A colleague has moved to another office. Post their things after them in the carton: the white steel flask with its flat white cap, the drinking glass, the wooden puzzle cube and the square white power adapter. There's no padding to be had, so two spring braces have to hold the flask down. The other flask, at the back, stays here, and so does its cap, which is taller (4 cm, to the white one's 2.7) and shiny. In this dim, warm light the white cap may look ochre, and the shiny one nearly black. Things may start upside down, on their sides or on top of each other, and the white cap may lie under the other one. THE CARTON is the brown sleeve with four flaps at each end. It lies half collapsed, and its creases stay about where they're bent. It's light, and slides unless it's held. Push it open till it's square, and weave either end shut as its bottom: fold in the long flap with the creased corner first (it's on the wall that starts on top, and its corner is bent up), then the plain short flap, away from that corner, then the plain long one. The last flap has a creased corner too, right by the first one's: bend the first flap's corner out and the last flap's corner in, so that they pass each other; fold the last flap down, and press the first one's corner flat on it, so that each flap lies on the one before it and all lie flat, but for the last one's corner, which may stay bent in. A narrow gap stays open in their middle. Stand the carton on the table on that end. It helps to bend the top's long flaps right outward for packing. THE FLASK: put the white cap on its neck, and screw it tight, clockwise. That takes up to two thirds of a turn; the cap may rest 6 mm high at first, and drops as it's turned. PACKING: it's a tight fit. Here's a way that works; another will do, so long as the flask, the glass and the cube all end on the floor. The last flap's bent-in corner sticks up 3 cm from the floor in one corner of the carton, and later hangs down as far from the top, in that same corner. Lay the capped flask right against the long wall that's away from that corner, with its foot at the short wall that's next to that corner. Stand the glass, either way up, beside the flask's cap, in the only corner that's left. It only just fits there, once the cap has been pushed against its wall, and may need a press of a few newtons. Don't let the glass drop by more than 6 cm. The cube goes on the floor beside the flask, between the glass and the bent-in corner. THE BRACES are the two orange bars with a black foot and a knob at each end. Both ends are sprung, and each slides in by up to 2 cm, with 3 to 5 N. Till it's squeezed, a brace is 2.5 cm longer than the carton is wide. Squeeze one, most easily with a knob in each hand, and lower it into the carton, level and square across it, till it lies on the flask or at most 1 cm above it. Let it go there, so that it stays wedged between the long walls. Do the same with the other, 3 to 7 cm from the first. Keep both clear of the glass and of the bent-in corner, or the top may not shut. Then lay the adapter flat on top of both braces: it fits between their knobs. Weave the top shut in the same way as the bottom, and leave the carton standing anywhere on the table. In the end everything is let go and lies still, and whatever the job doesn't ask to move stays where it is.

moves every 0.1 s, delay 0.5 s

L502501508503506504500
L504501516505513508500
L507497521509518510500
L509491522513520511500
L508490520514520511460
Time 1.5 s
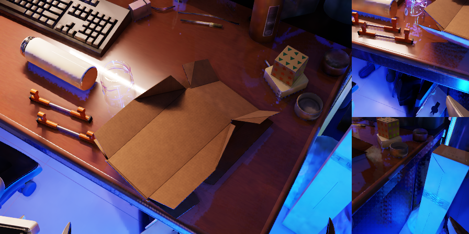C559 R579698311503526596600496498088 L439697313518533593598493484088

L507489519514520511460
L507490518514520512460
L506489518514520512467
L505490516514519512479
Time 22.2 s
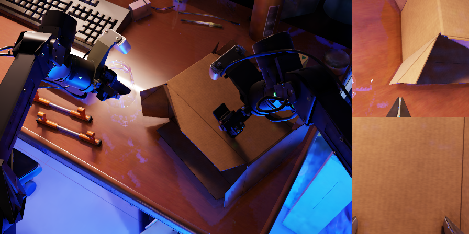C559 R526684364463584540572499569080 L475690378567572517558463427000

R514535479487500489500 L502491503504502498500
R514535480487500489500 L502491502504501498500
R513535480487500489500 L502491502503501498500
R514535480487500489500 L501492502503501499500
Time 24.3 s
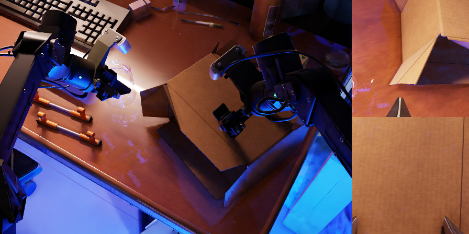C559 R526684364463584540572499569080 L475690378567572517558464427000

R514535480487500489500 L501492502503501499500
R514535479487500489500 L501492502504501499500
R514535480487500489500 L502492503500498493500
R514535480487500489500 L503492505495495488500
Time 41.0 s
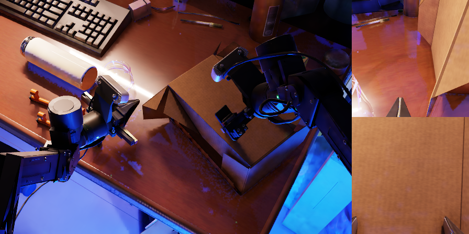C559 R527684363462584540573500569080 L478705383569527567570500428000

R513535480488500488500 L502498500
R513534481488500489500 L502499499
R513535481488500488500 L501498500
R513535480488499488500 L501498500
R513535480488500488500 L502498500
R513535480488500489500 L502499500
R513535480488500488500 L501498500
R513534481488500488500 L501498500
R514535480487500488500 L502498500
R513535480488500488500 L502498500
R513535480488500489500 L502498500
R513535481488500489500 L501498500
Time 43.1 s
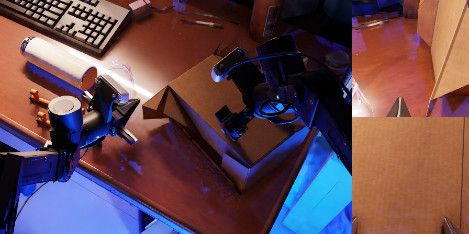C559 R527684363463584540573500569080 L478705383570526567569500428000

R513535480488499488500
R513535480488500489500 L507501504
R513535480488500488500 L514502508
R513534481488500489500 L515504495
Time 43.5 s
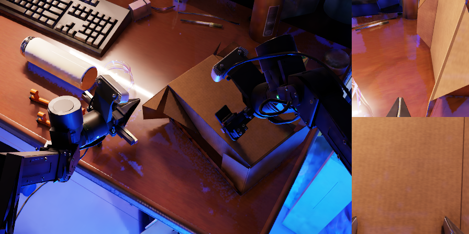C559 R527684363463584540573500569080 L478704383570526567569500428000

R514535480487500488500 L511506481
R513535480487500488500 L510504474
R513535480488500489500 L511498474
R514535480488500489500 L516497476
R513534481488500489500 L519498480
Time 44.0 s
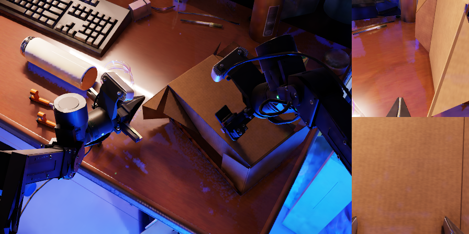C559 R527684363463584540573500569080 L482704384571525566568500427000

R513535480488499488500 L525499488
R513535480487500488500 L527499494
R513535480488500489500 L528499503
R514535480488500489500 L528500509
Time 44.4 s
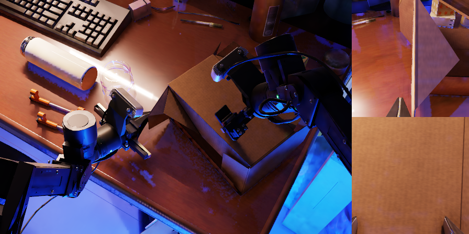C559 R527684363463584540573500569080 L486706374570526566569500427000

R513534481488500489500 L518501507
R513535480487500488500 L508501502
R513535480487499488500 L492488483499503499500
R513535480488499489500 L481475466500505497500
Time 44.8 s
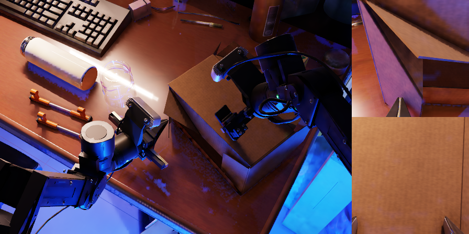C559 R527684363463584540573500569080 L495706370570526567569501428000

R513535480488499489500 L481469463500506498500
R513534481488499489500 L484472472501504499500
R513535480488499489500 L495480480499503501500
R513535480488499489500 L501484487498502502500
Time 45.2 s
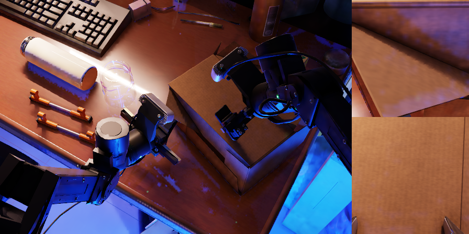C559 R527684363463584539573500569080 L500705371570526567569501428000

R513534480488499489500 L507486499498501503500
R513535480488499489500 L512487508498500503500
R513535480488499489500 L508494516499499503500
R513534480488499489500 L504500519
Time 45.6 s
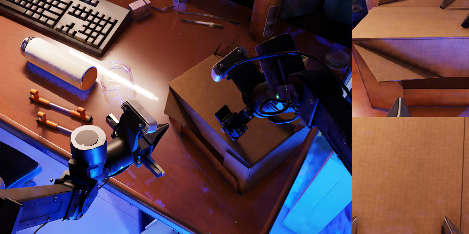C559 R527684363463584540573500569080 L495693360575522563564499423000

R513534480488500489500 L497514516
R513535480487500489500 L491521511
R513535480487500489500 L493523511
R513535480487499488500 L498520513
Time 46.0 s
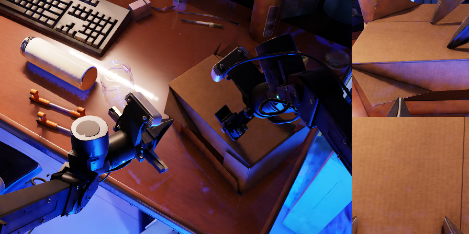C559 R527684363463584540573500569080 L498686360576524561562499422000

R513535480488499489500 L505514515
R513535480488500489500 L509509516
R513534481488499489500 L512501513
R513535480488500489500 L513495509
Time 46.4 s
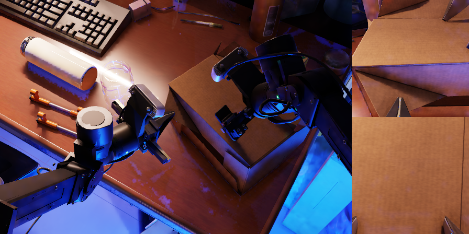C559 R527684363463584540573500569080 L498691365575526561563499422000

R513535480488500489500 L509494505
R513534480488499489500 L506494503
R512535480487499489500 L499497497
R512535479487499489500 L494499494
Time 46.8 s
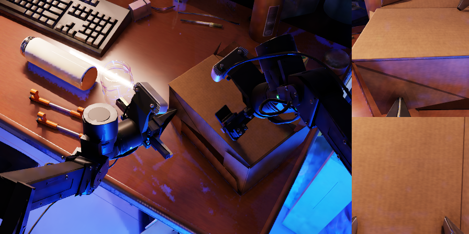C559 R527684363463584540573500569080 L500695370575526561563499422000

R512535479487499489500 L491500492
R512535480487499489500 L493499495
R512535479487499489500 L493499497
R512535479488499489500 L493500496
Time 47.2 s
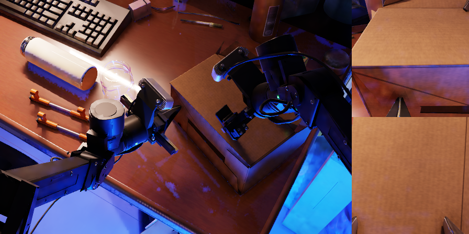C559 R527684363463584540573499568080 L501695372574527561564499423000

R512535480488499489500 L492501496
R512534480488499489500 L492500496
R512535479488499489500 L492500496
R512535479487499489500 L493500496
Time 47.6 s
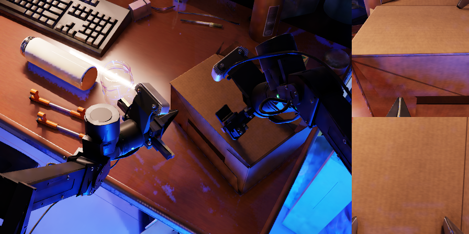C559 R527684363463584540573500568080 L500696369575526561563499422000

R512534480488499489500 L495500498
R512535479487499489500 L497499500
R512535480488499489500 L498498500
R512535479488499489500 L498499500
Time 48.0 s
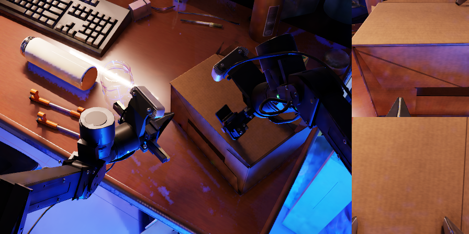C559 R527684363463584540573500568080 L498696368575526561563499422000

R512535480488499489500 L498499500
R512534480488499489500 L498499500
R512535480487499489500 L498499500
R512535480487499489500 L498499500
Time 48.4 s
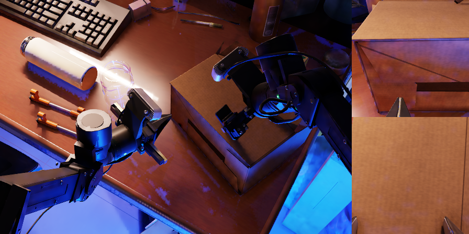C559 R527684363463584540573500568080 L496697367575526561563499422000

R512535479487499489500
R512535479488499489500
R512535479488499489500
R512534480488499489500
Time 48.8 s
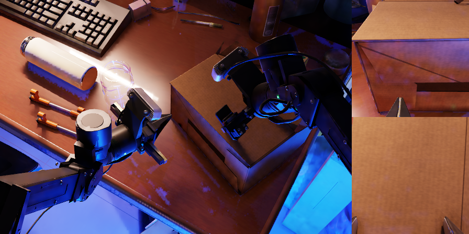C559 R527684363463584540573499568080 L496696367575526561563499422000

R512535480488499489500
R512535480487499489500
R508523487488499489500 L492490482494498504500
R503511493488499489500 L485480464489495509500
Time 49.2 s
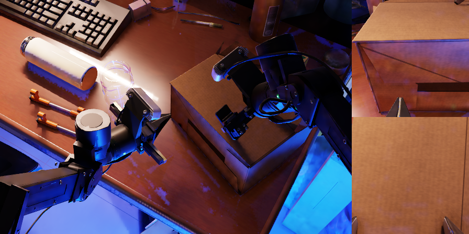C559 R527684363463584540573500568080 L496696367575526561563500422000

R505494494489500491460 L481473455487493512500
R506477494492501496460 L481479452484493514500
R513477492494503504460 L481489457484494513500
R516482491496504510470 L483492463485495512500
R518490490496505513482 L485492467487495511500
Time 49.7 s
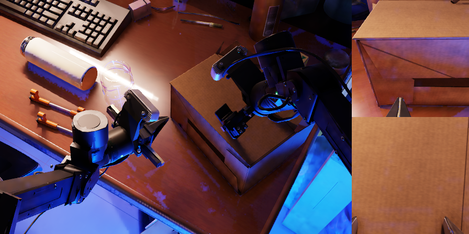C559 R527684364465586537573500569080 L494693363573530561564499424000

R516488493498505514493 L485488467488496511500
R513486494499504515500 L485487467489496511500
R514488494498504515500 L484488467489496511500
R515489493497504516500 L484489466488496511500
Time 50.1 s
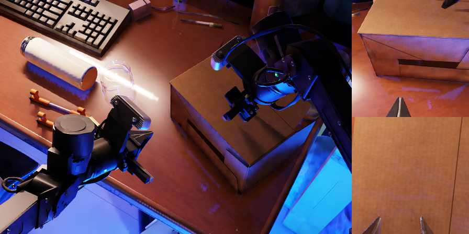C559 R529679363467590530574505568030 L487682347564548560570498428000

R515489493498504516500 L484488466488495511500
R514488492498504515500 L484487466489495511500
R517488492497505518500 L489494478492497508500
R521488491496506520500 L493502490495498504500
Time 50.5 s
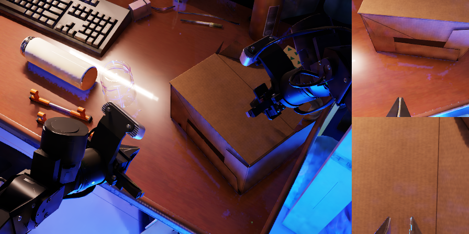C559 R537677361455584530577519562018 L482675336554562557573499431000

R524489490496506522500 L497505498497498502500
R523490490496506522500 L498504500
R520492491496506522500 L499504500
R519494492496507522500 L499503500
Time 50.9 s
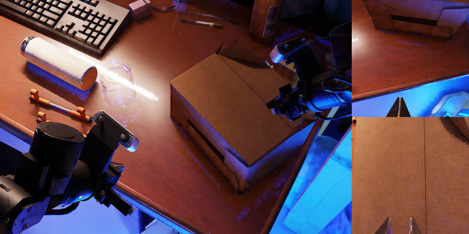C559 R543675359443576531576535556018 L477669324544573551575501434000

R517497494496508522500 L499503500
R516499496497508522500 L499503500
R513501500497508522500 L499503500
R510502502497508522500 L499503500
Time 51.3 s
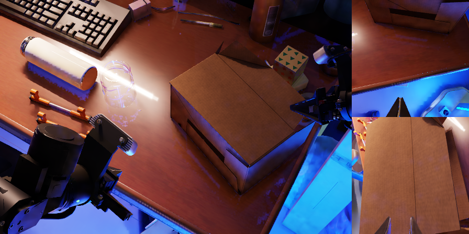C559 R553673356429562534570556545018 L476669323543575550576500434000

R507502504498508520500 L499502500
R504500504498506518500
R503498505499505515500
R501496502500502509500
